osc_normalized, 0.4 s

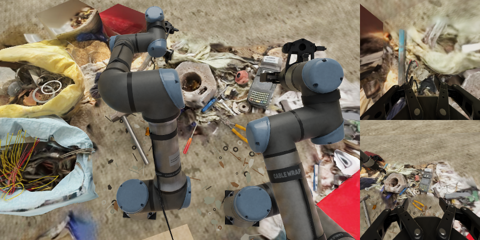R 374 -266 420, 48 0 -88, -1 -100 0, 88. L 689 184 45, 1 0 -100, -36 -93 0, 63. Camera -105 10 1211, 37 5 -93, 6 -100 -2

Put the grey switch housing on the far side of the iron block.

[0.000, 0.000, 0.000, 0.000, 0.000, 0.000, -1.00, 0.001, 0.000, -0.049, 0.000, 0.000, 0.000, -0.41]
